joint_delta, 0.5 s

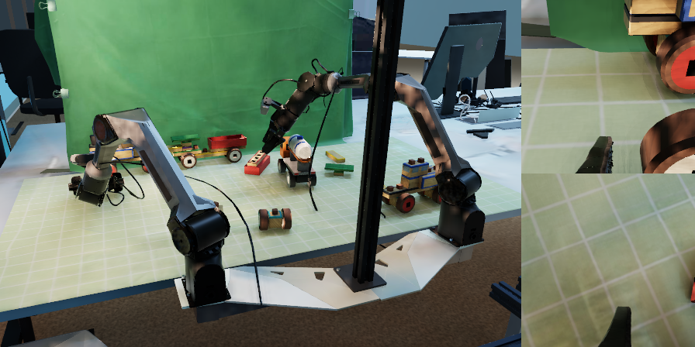R joints 24 126 -112 28 55 -58, 470 -1 118, 25 51 -82, 93 -36 6, 72. L joints 30 137 -78 45 -49 -25, 556 492 28, 97 -5 -25, -6 -100 -1, 78. Camera -689 424 499, 88 -31 -36, -33 -94 0

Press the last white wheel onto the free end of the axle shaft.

R500500500500500500499 L499501499497505500462
